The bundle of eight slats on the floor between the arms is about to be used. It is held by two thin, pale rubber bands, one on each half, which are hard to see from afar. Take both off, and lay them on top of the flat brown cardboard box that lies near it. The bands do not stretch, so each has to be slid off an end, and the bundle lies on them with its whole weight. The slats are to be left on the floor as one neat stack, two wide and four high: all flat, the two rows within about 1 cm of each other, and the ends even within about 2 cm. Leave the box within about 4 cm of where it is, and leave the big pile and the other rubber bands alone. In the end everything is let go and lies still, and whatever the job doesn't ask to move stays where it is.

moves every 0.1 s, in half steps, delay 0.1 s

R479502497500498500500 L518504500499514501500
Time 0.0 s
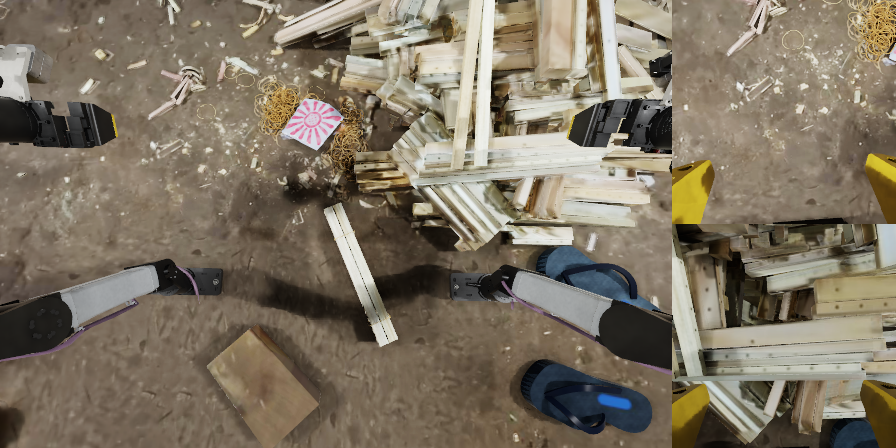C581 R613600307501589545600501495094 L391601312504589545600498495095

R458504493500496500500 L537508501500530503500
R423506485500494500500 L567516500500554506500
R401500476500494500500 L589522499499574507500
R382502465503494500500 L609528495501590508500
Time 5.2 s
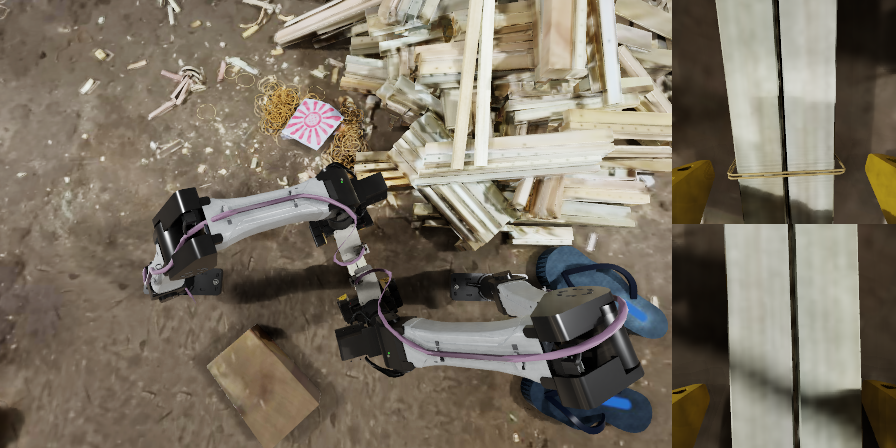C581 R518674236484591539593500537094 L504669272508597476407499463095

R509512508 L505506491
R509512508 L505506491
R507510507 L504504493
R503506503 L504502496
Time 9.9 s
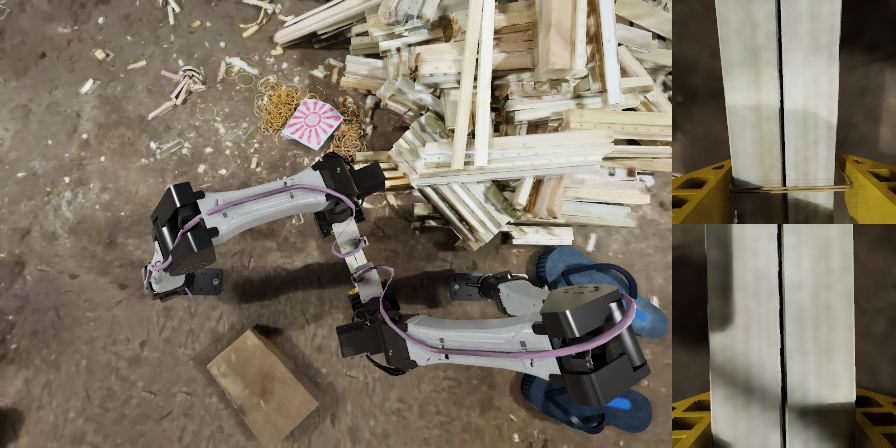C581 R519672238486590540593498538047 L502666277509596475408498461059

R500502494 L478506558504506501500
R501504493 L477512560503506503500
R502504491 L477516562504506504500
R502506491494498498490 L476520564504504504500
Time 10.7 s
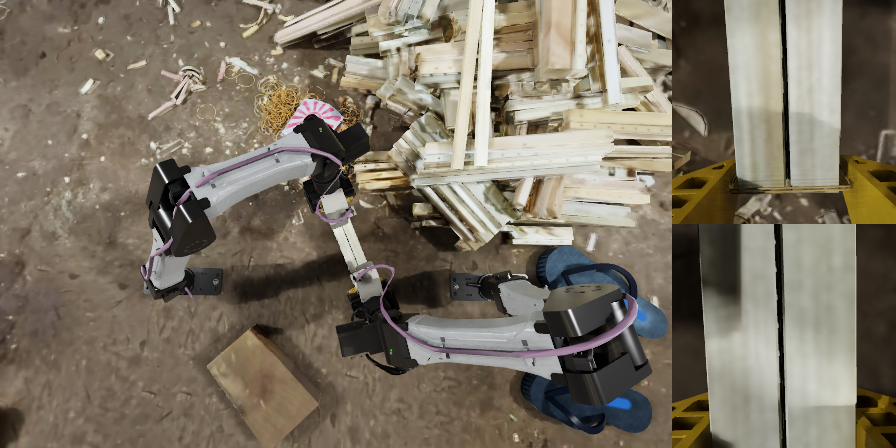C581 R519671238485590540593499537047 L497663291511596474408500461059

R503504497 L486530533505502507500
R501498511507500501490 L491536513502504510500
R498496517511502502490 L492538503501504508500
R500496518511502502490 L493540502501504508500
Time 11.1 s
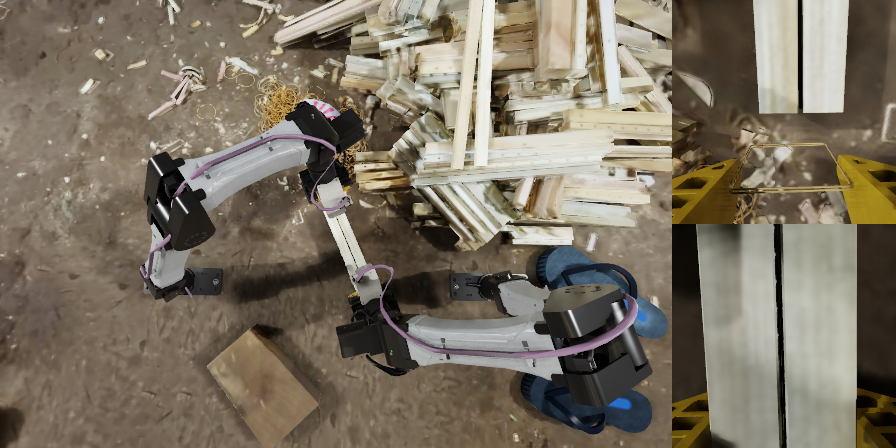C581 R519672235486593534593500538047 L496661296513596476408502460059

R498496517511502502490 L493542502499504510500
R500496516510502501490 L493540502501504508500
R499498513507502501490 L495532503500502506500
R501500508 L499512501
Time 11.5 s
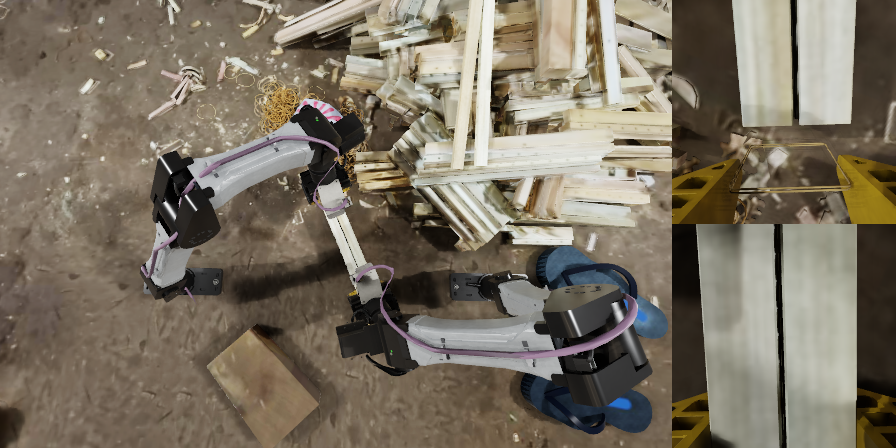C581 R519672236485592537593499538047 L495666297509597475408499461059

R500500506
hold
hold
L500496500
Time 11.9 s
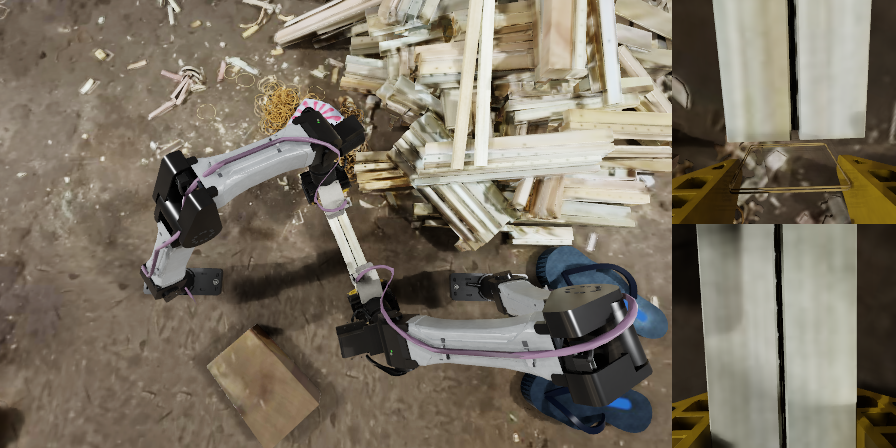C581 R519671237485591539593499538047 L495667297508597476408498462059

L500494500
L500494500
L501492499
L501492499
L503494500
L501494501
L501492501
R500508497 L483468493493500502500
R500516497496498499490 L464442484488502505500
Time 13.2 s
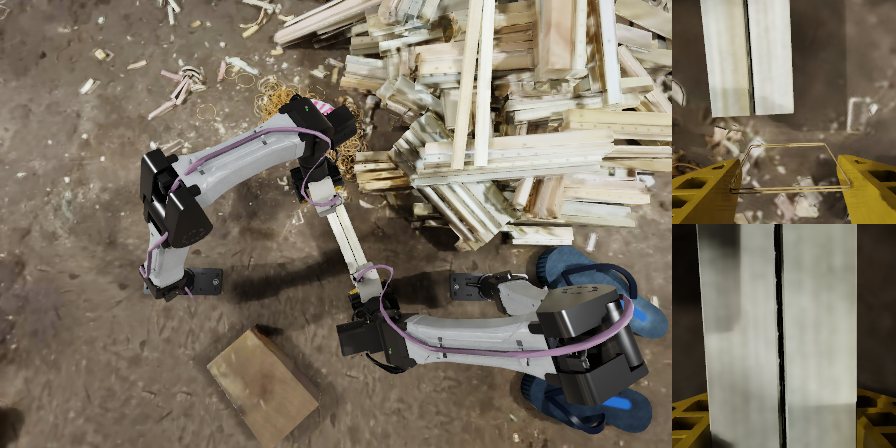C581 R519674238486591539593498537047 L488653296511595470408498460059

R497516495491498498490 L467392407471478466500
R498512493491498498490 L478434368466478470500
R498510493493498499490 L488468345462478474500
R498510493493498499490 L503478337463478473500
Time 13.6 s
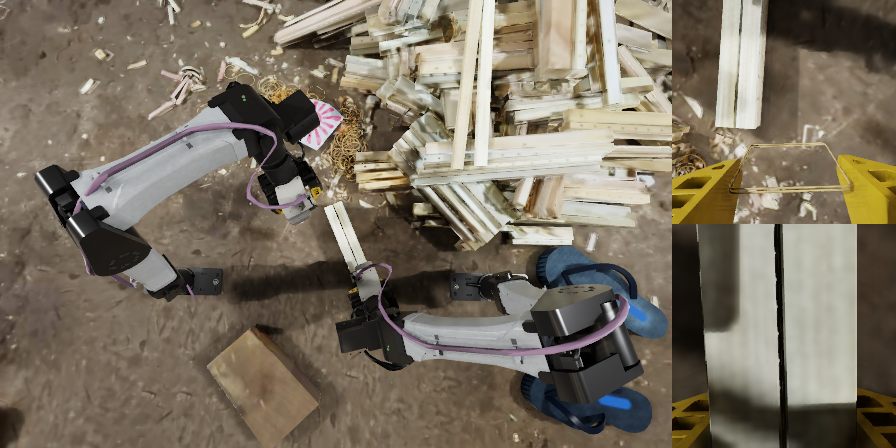C581 R519675238487592538593498537047 L479640279526588460413504451059

R498510493493498499514 L507476338463474473500
R500510494493498499500 L509472342463472473500
R501510493493500499540 L515468347466468472500
R504510493493500496535 L519468349464468474500
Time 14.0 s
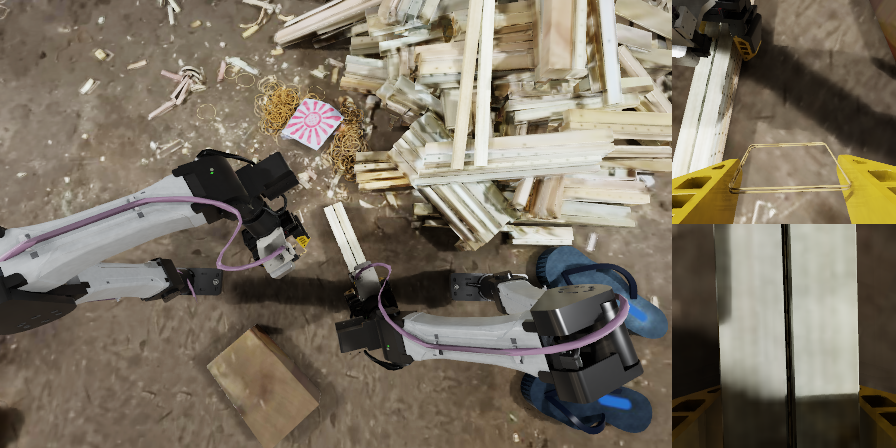C581 R518675238485591538593499538066 L475639254536579451417504445059

R516494488494500492521 L526468350463466473500
R526478483495500490500 L532466352461464471500
R526462480497500492500 L535462352461462468500
R518444476496502496500 L539456353461460466500
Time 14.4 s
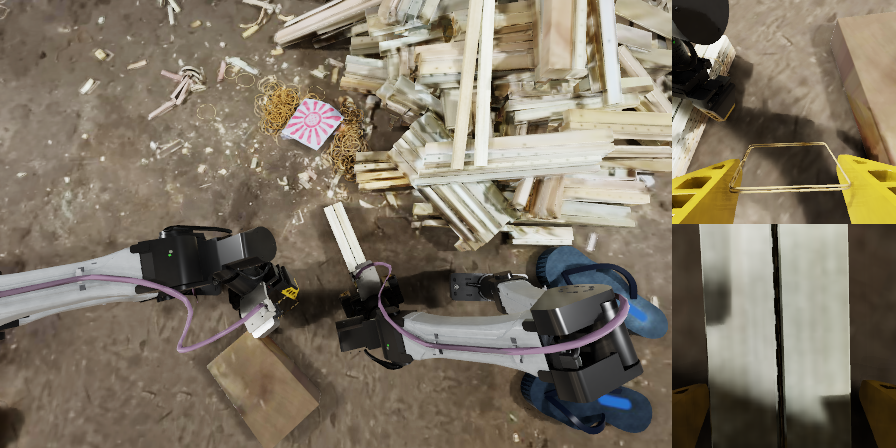C581 R520675238488592538593496538093 L471638226548568444422503437059

R509432468 L539452356460458464500
R508428467493504502500 L541446357457458462500
R519430461491506498500 L532446352454462465500
R528430453490506496500 L525444345452468463500
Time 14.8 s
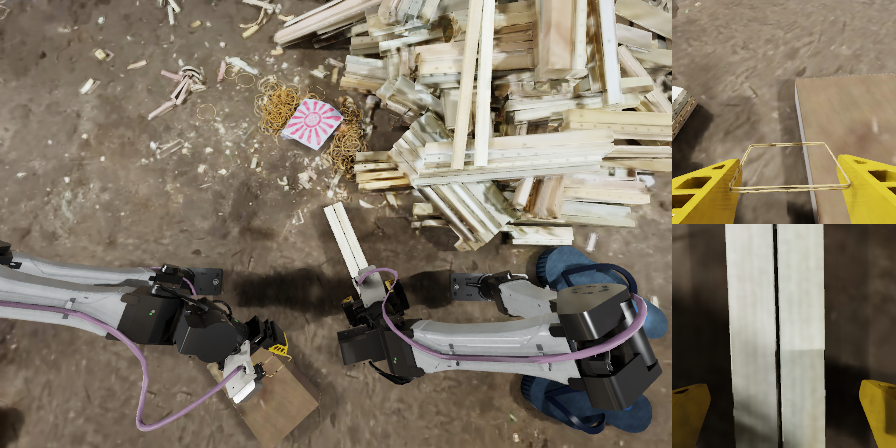C581 R521666234489592537592496538093 L466639194558553438426502433059

R538434430484506494500 L519468367460478470500
R547436414480506493500 L513496389467486476500
R543442410477504493500 L516516434478488483500
R536446414477502496500 L513526458485492487500
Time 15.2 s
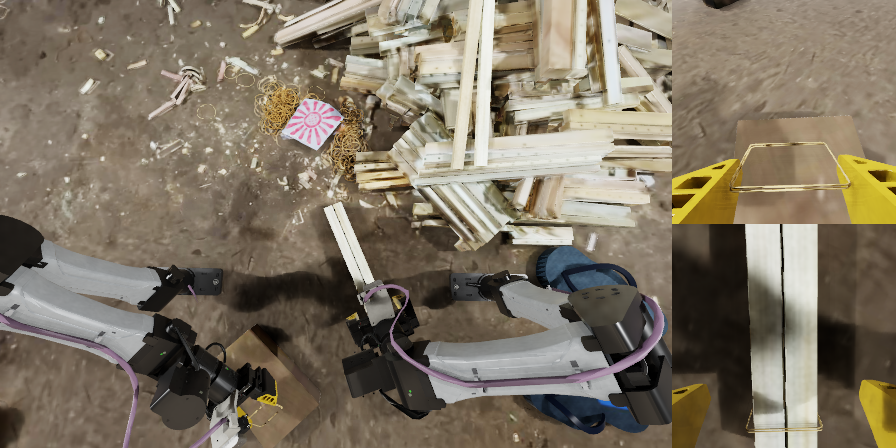C581 R525658223490595531592497540093 L462646174559546433425501434059

R526460443484504497500 L514518478487494488500
R519470469489506498500 L515512484487494491500
R515478486493506499500 L514514491490494494500
R511480491493506499500 L511520494494494498500
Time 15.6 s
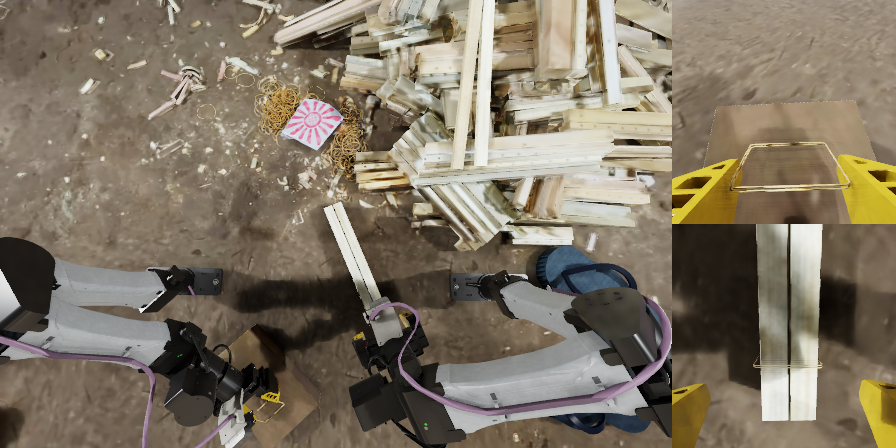C581 R527655217491596526592498540093 L462653173559547434425501434059

R508480491494504500500 L511510496494496495500
R508480491494504500500 L512496495493496493500
R504482493496504502500 L512484492491496492500
R502488494 L514484493493496493500
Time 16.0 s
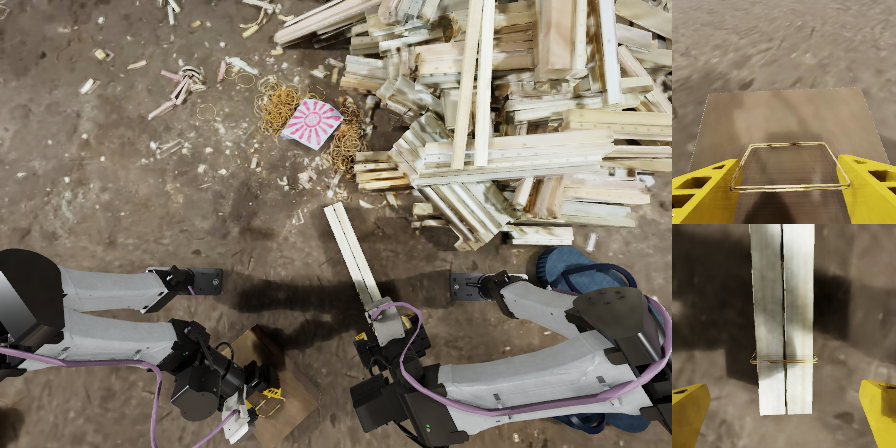C581 R527653216492597525592498538093 L461657173558548434425501434059

R503496497 L512486495493496493500
L511486494493496493500
L511486494493496493500
L508488497494496495500
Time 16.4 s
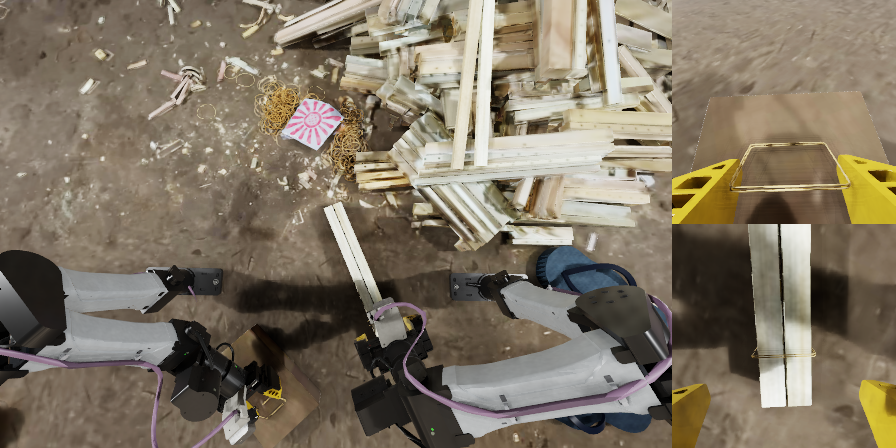C581 R528653216492597524593499537093 L462656172560546434425501433059

L505492497
L501496499
hold
hold
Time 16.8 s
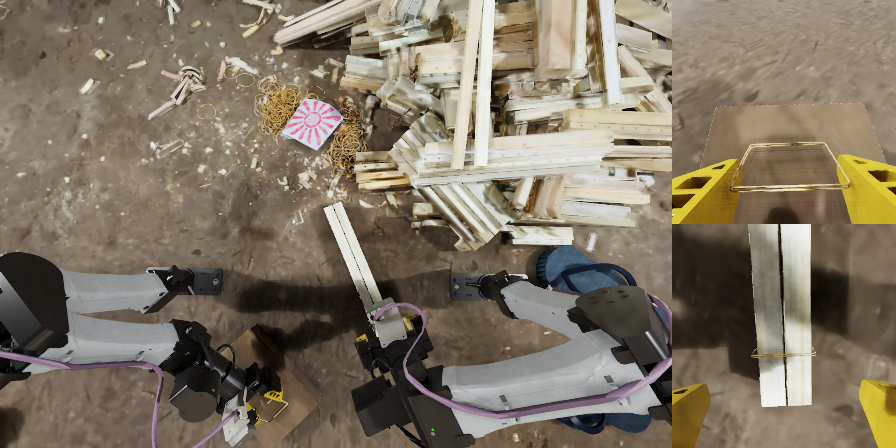C581 R528653216492597524593499537093 L463655172561543434426501432059

hold
hold
L500502500501500501536
L500500500501500501536
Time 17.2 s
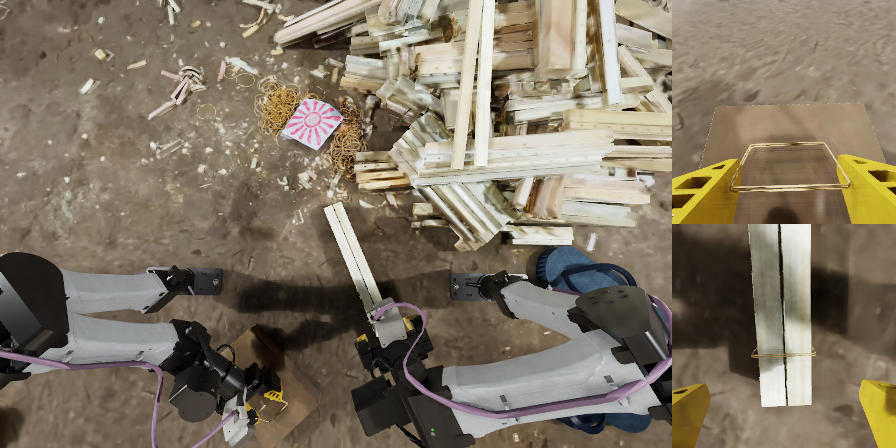C581 R528653216492597524593499537093 L463655172561543434426501432065

L500476503501500501523
L500454503
L518444540507504507500
L537444576513510509500
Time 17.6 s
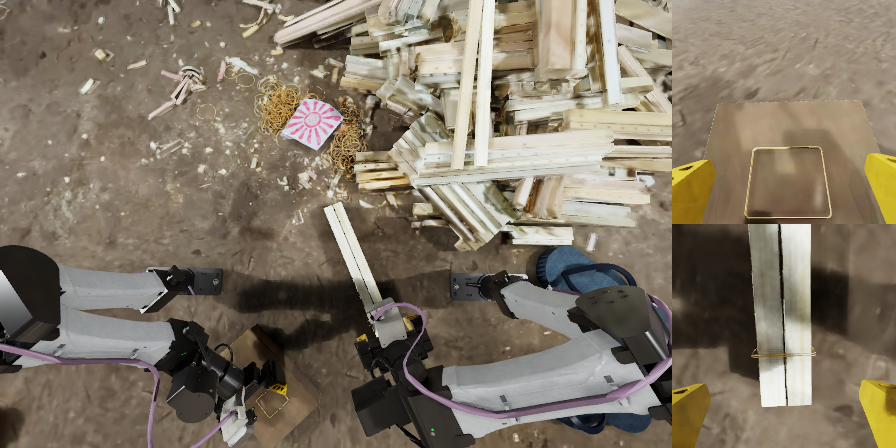C581 R528653216492597524593499537093 L463651173561544434426500432094

L551474620525516517500
L541508638535526523500
L524528636539536532500
L514528630537544533500
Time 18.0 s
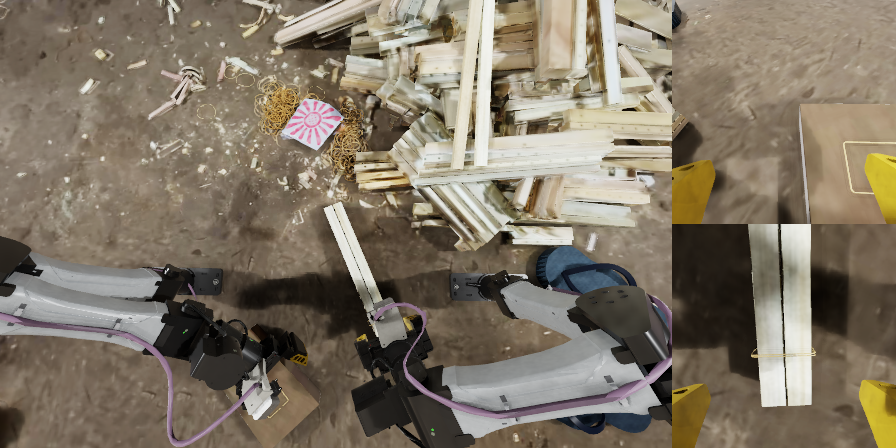C581 R528653216492597524593499537093 L477645194562552442430504429094

L512526625533546532500
L509522626530548532500
L506520626529546531500
L508514627526546531500
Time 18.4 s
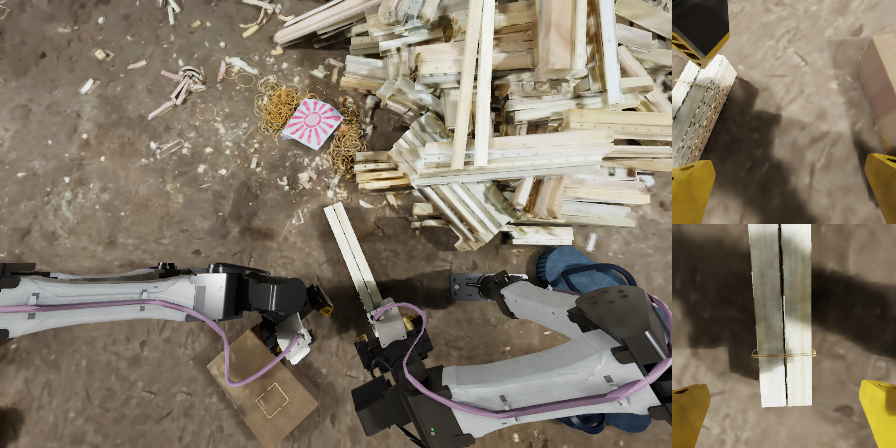C581 R528653216492597524593499537093 L487648220548571448423506437094

L508510624524544530500
L509508623522540530500
L514512605520536529500
L519516594519532527500
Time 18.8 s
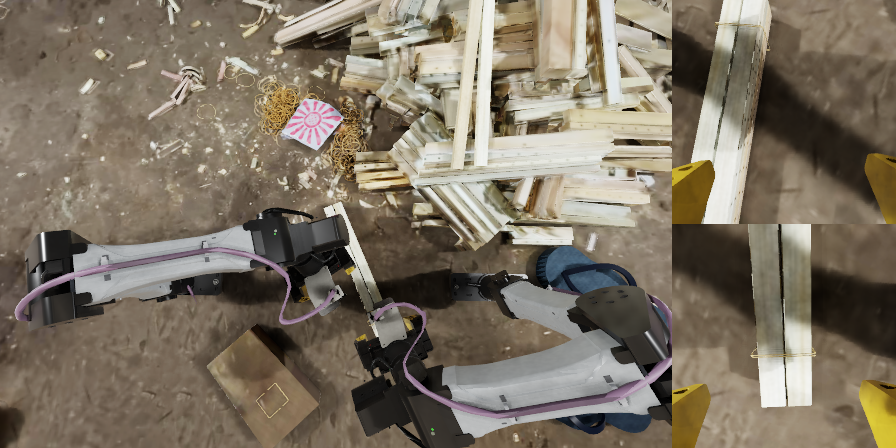C581 R528653216492597524593499537093 L497650243534583455415507448094

L524522564514528526500
L527524545510522525500
L524524527507516522500
L524522518504512520500
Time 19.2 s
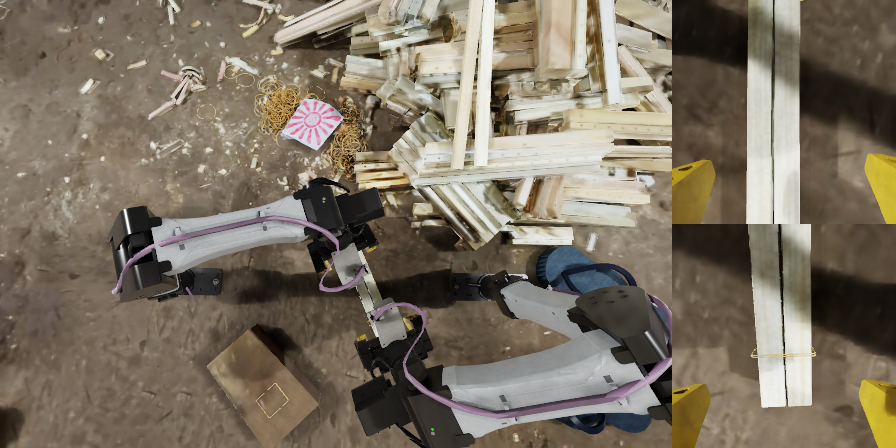C581 R528653216492597524593499537093 L510655256523590462409506459094

L503512505500508518500
L487504499497506516500
L473498492495506514500
L474496490494506513500
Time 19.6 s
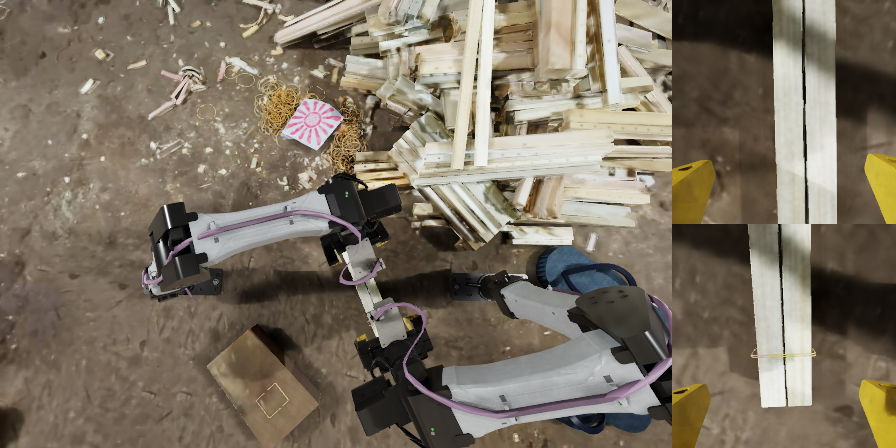C581 R528653216492597524593499537093 L513657259520591464408504460094

L477494490494504510500
L480494490494504510500
L480498490495504509500
L484500491493502507500
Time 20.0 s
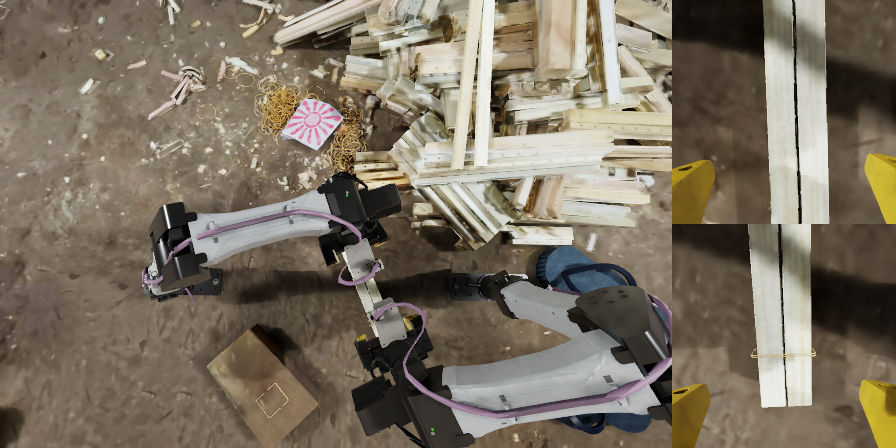C581 R528653216492597524593499537093 L511656259517592463408502462094

L490502494496502504500
L494500495
L500500497
L501498499
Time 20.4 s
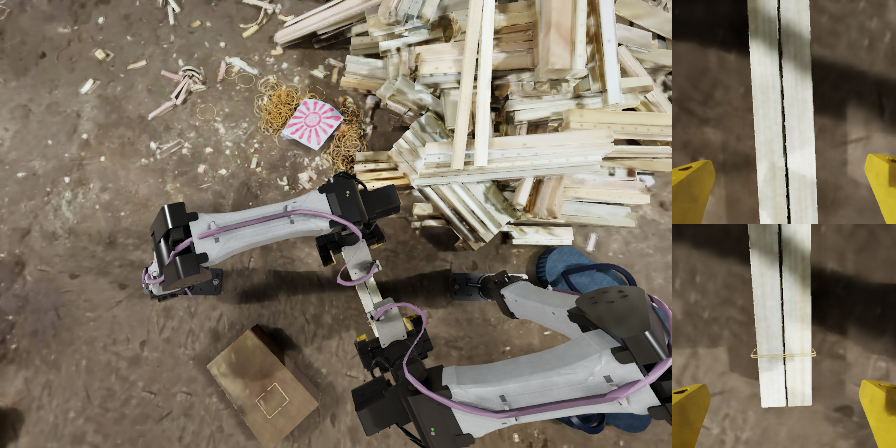C581 R528653216492597524593499537093 L510657258514592462407499463094

hold
hold
hold
hold
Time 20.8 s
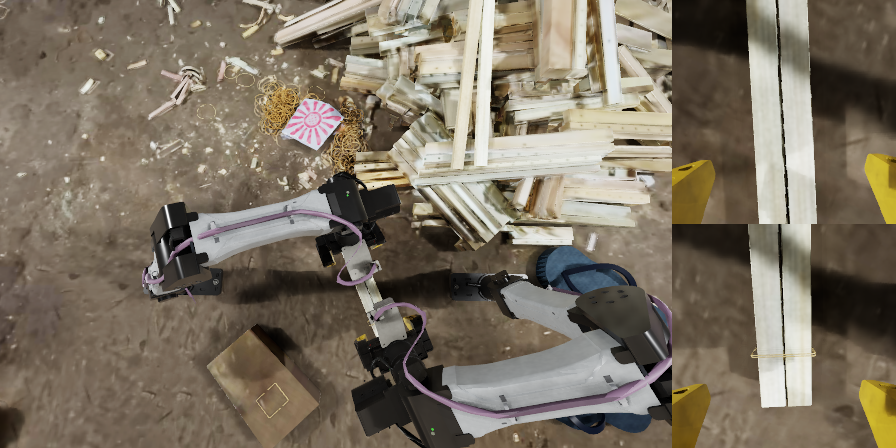C581 R528653216492597524593499537093 L510657258514591461407499463094

R493516499497498503500 L511516499500498497500
R486532498498498506500 L521532497501498493500
R486546501498498506500 L522550493501498493500
R483550501 L516566488
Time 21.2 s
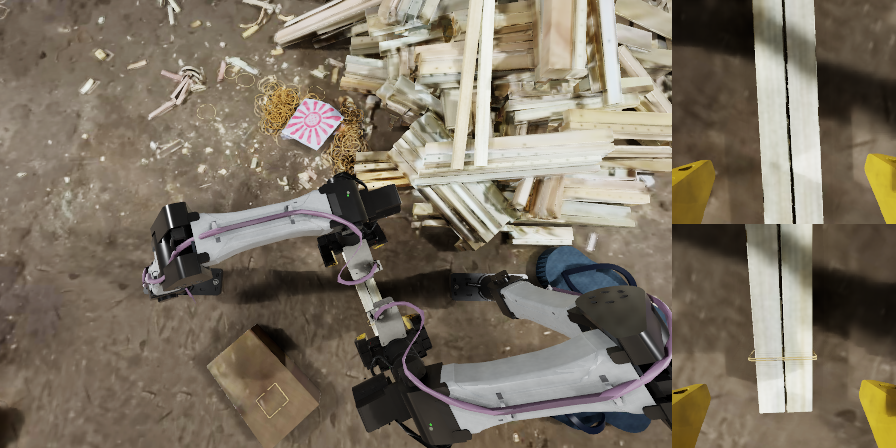C581 R528656216491597524593499538093 L511658258516591462407501463094

R485552502 L513570482
R486552504 L513568482
R488552505501500499500 L512562487500496500500
R489552509 L509558487
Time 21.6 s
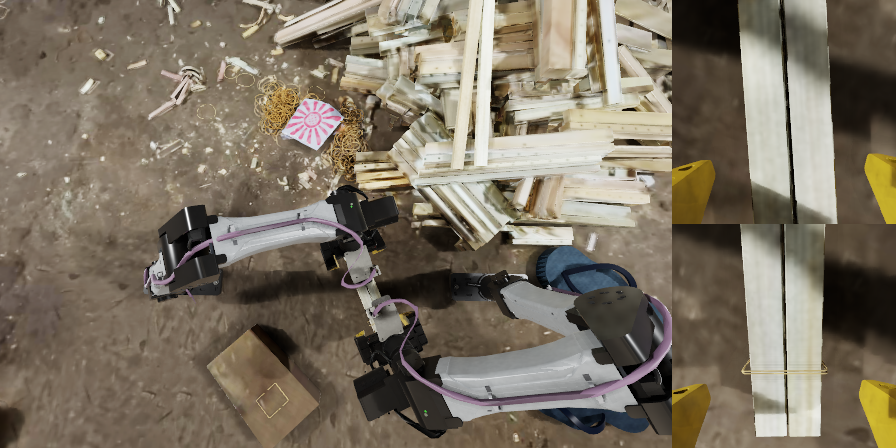C581 R528662216489597523592502538093 L512667255516591461407501464094

R492544509501500496500 L504548490500496503500
R498538511 L498540490499496504500
R498524509 L498526493
R498518506 L498518496
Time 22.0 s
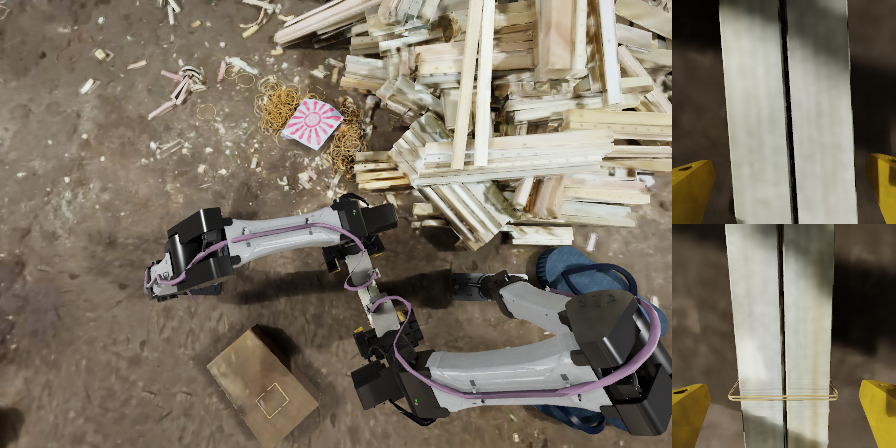C581 R528667217490597524592501538093 L513673254515591461407500464094

R497514503 L497512497
R499512504 L496512496
R500512506 L496512496
R500512506 L496512496
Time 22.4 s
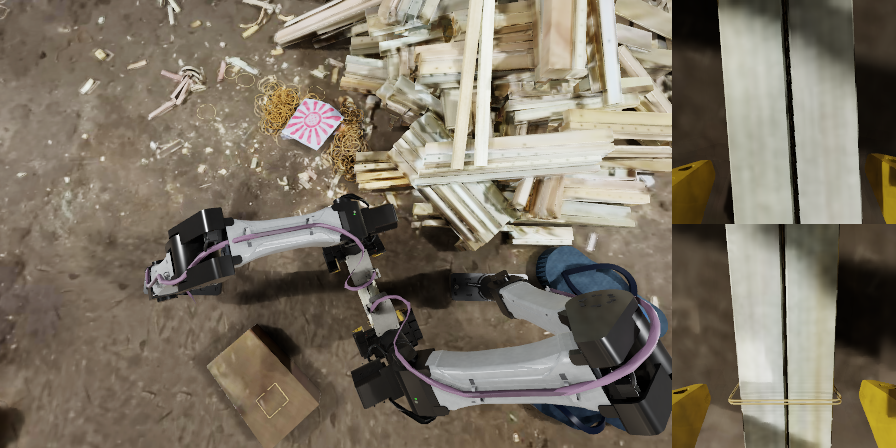C581 R527668217489597523592501539093 L513674253515591461407500464094

R502512504 L496510496
R500508503 L499506499
R500504500 L499504499
hold
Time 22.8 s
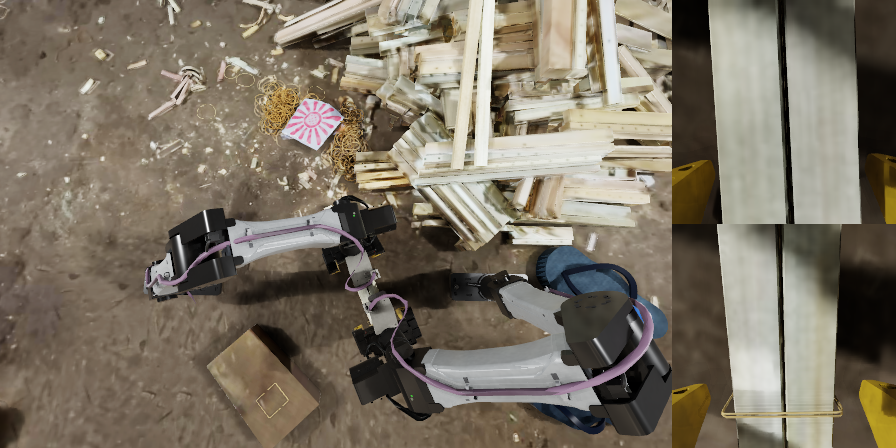C581 R527669218491597524592499539093 L513675253515591461407499462094

hold
hold
hold
hold
R501500499500500500460 L499500501500500500460
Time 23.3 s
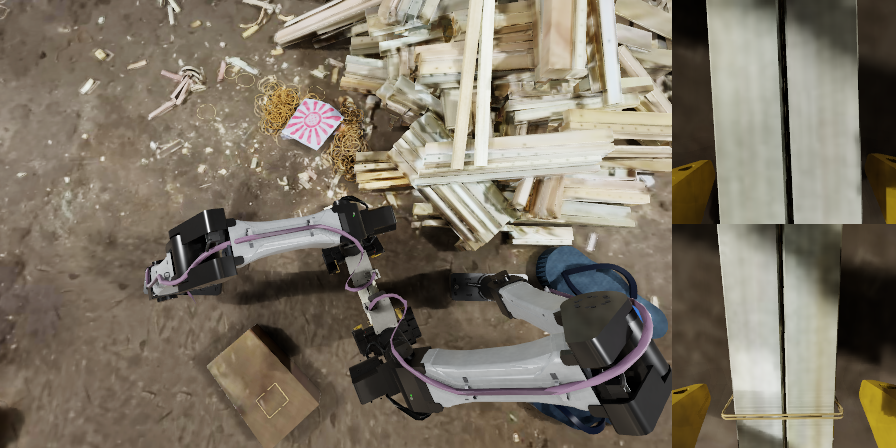C581 R527670218491597524592499539093 L512675253515591461407499462094

R501500499500500500460 L499500501500500500460
R501500499500500500476 L499500501500500500460
R501500499500500497493 L501500501500500500480
R503500500500500497493 L499498501500500500489
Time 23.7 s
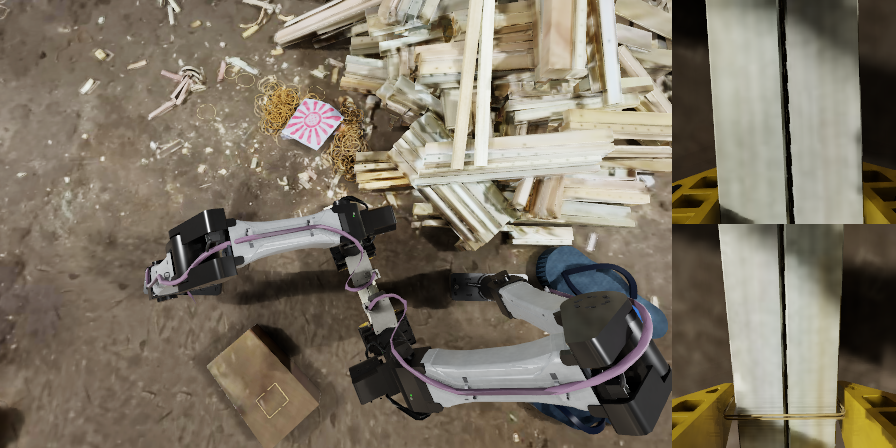C581 R527670217490597524592500539060 L512675253515591461407499462047

R503500500500500497493 L499498501500500500489
L499498501500500500489
R503494500 L499492501
R504488501 L497486500
R507482493 L497478500
R509478487500502497490 L500472500
R517478469 L500472500
R521480455 L499472501
R526484443 L499476504
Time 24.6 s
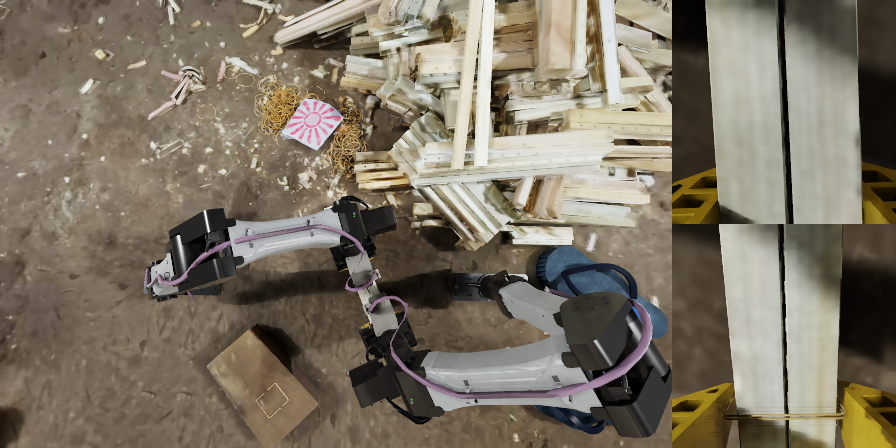C581 R528668216491597524592498539059 L513675252515590460407499462047

R526486440 L498478506
R523486440497508503504 L500478506
R529488437497508500500 L499478510
R529488437497506500490 L499478510
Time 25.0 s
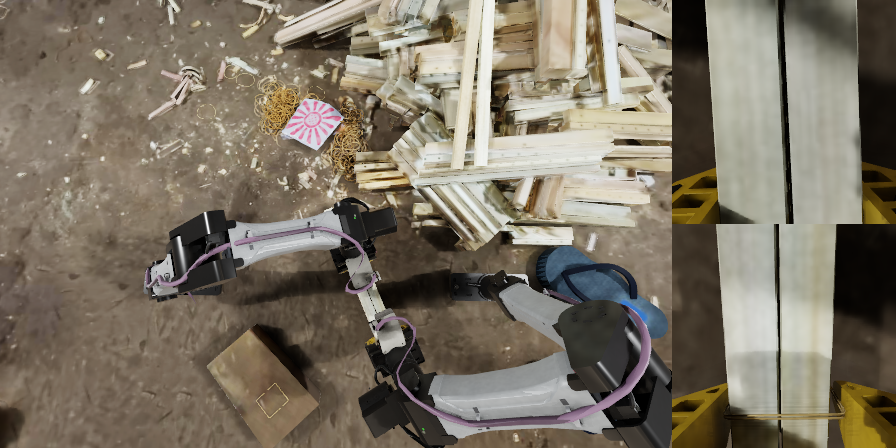C581 R532668206491596526592498540059 L512674251514590459407497463047

R526488437497504500490 L501480508
R522490450494502498490 L501484511
R516492464493502496504 L499486513
R509492487496506499500 L509482505501500493490
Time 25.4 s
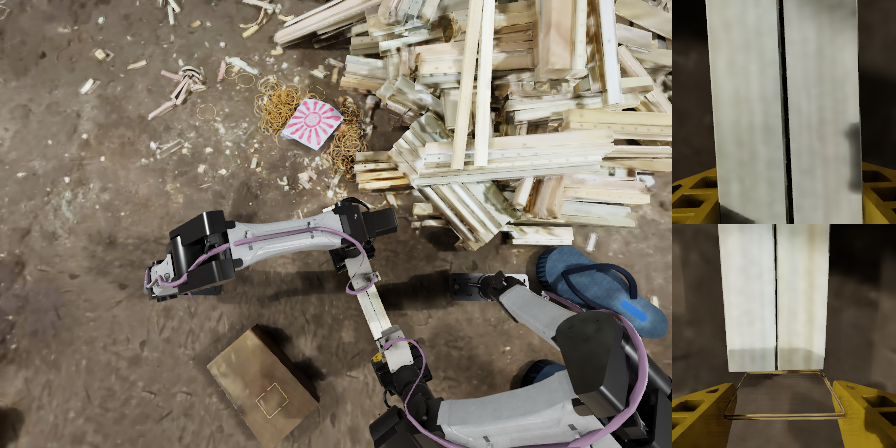C581 R534667199490596526591498541059 L511674252511592461408495462047

R503494497497506500490 L518480495498502490490
R500494497 L518480492498502490490
R500494497499504501504 L518482492498502490490
R499494499 L514484491498502490490
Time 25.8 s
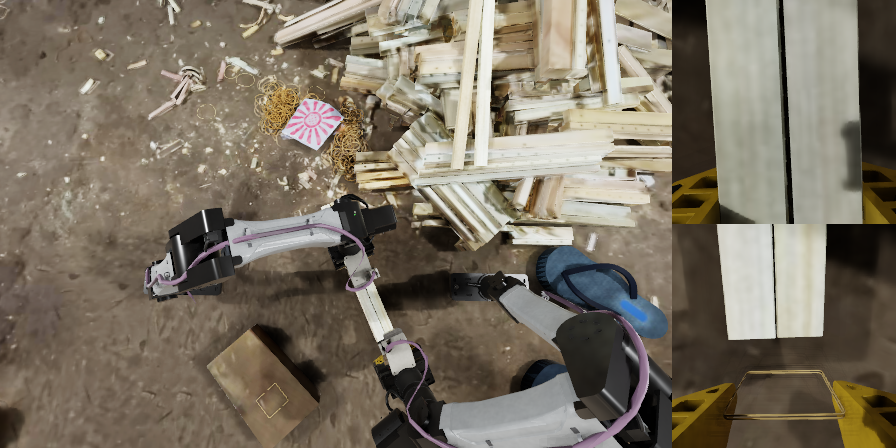C581 R535667199492597525592498539059 L511674254511592462408496462047

R497494497499502501490 L512486492497502492490
R497494497 L511492494497502495490
R497496497499500501504 L505498494
L504502493
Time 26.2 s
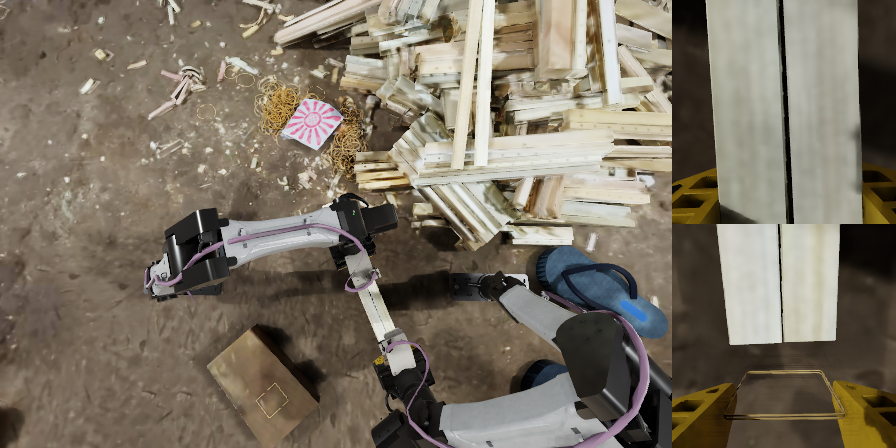C581 R535667198491597525592498538059 L512672254514592463408499462047

R500498500500500500490 L502504494
L501504496
L500504497
R500498500499500501504 L500506497
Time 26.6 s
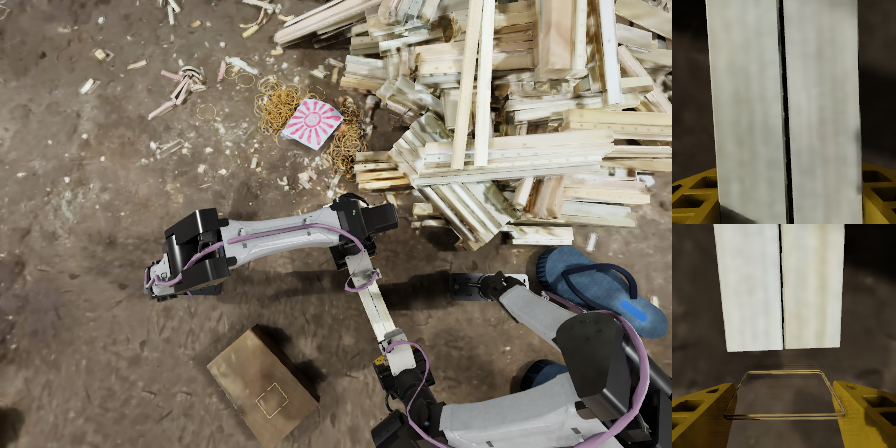C581 R535667198492597525592498538059 L512671253515591461407499462047

L499506499
R500498500499500501490 L499506499
L499506499
R500498500499500501504 L500506500
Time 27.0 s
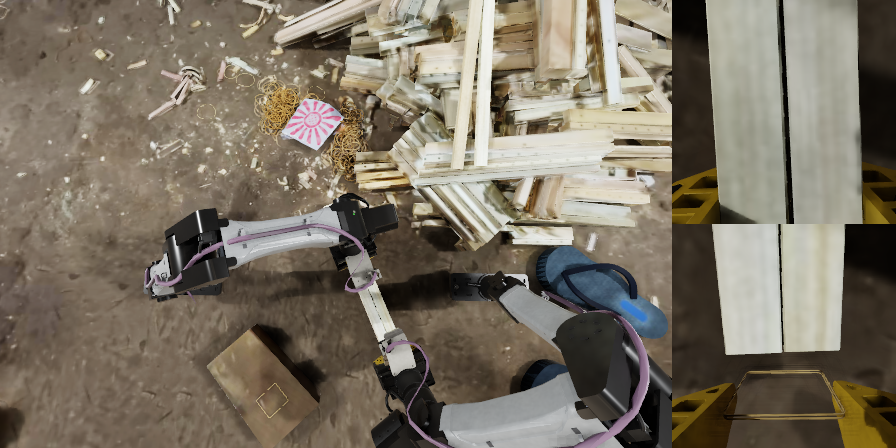C581 R535667198492597525592498538059 L512671253515591461407499462047

L500506500
R504472501504496498490 L500514500
R510448501510492498490 L499522501501500501490
R495410488511484502504 L497528500
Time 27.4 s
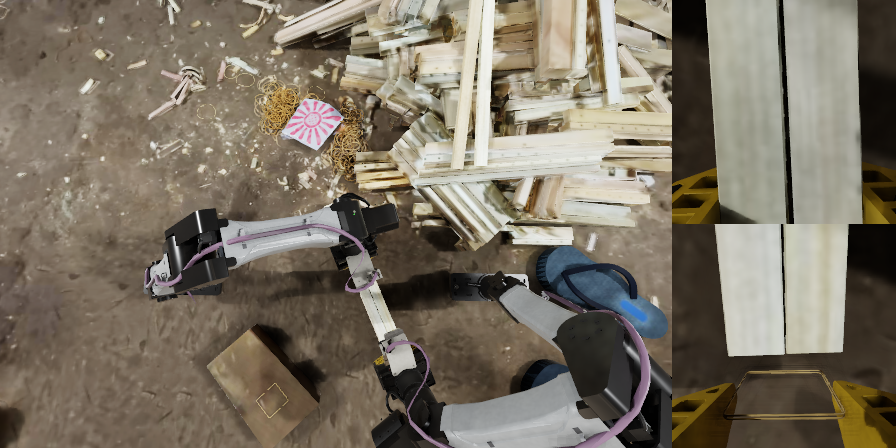C581 R535665198492596525592498538059 L513671253515591462407500462047

R480384477512476511500 L494532500
R467392476512472516490 L490536499
R465412485514468518490 L486540498501498508490
R456436493518464519504 L483540498501498508490
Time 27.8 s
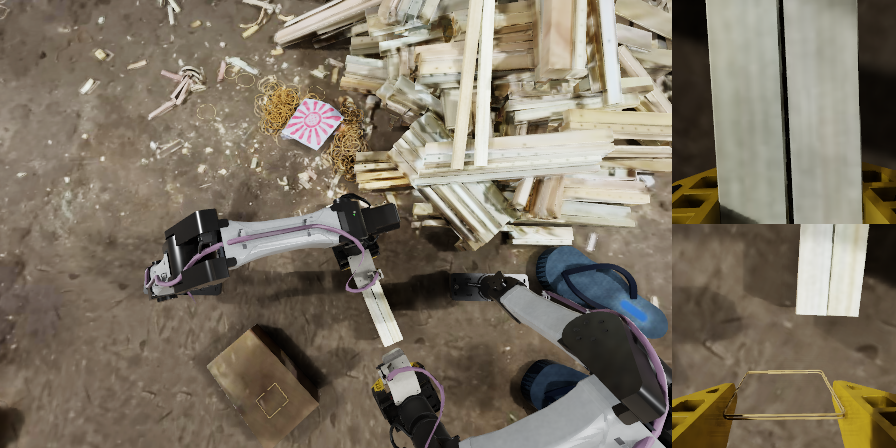C581 R530648192481596523588506547059 L515671253518591462407503463047

R444444491520458523500 L481540497499498510490
R410446481522446533490 L480538498499498510490
R379448473524434542490 L482534500499498510490
R355458468524426551504 L482534500499498510514
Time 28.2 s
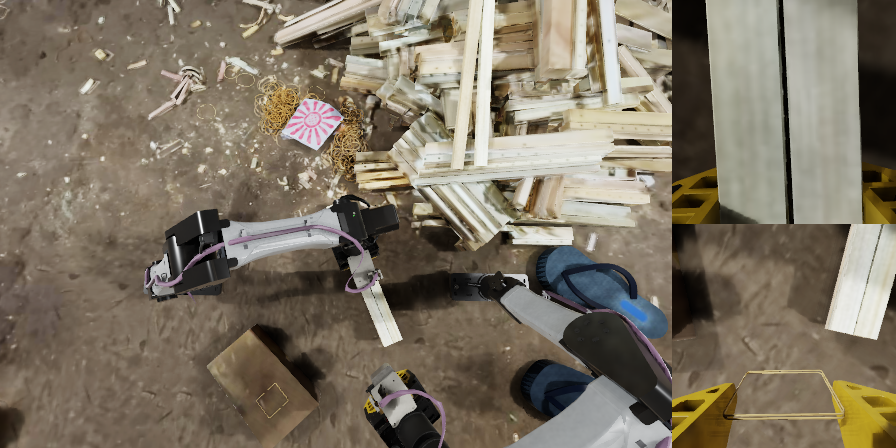C581 R521640189465591523574512566059 L515672253518591462407503463047

R342466464526424555500 L482534500501498511500
R334472471526424558490 L482534500501498511540
R334476473528424559490 L479536503502498513536
R331478476528424559490 L474520509502500513522
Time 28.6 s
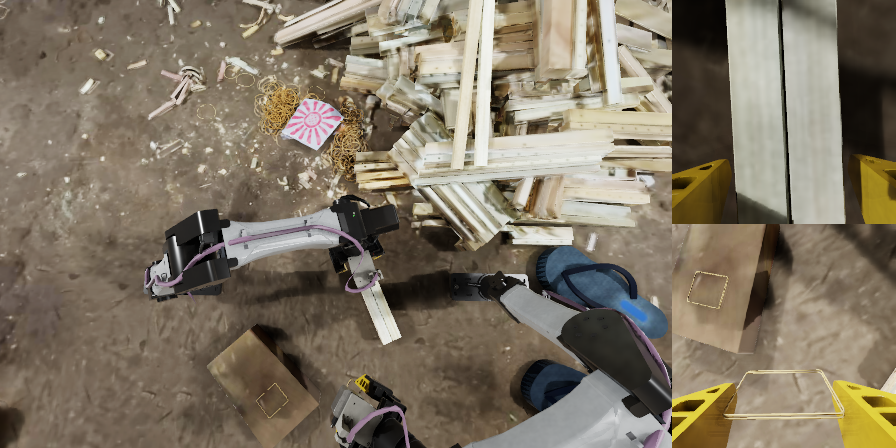C581 R501638186440579513543518589059 L515672253518590461407503463091

R328474474525422562504 L471500512502500513500
R326482474524420561500 L474476517504500511500
R327496472525418559490 L476458521503500508500
R329510477525420557490 L483444528504500504500
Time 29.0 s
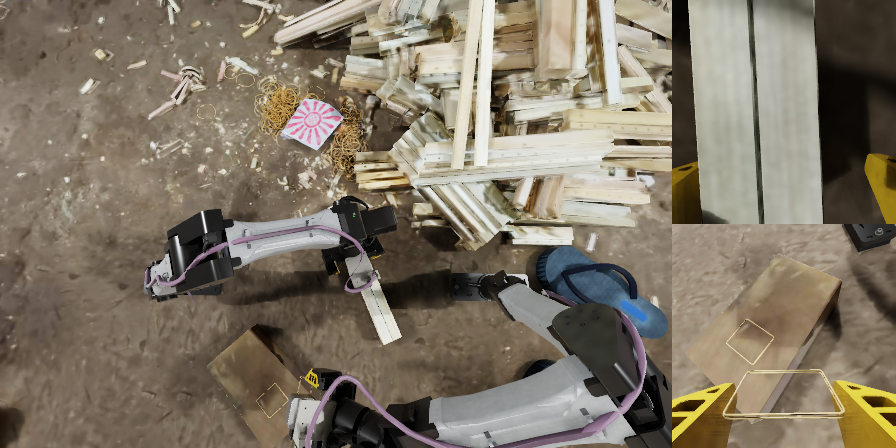C581 R481637188424565500512515598059 L512673252514590460407498463094

R333512480523422555504 L486434533
R347518485519436548500 L482424538507502501500
R359510485513446546490 L480416541507502501500
R398512479504464538490 L472406556510504501500
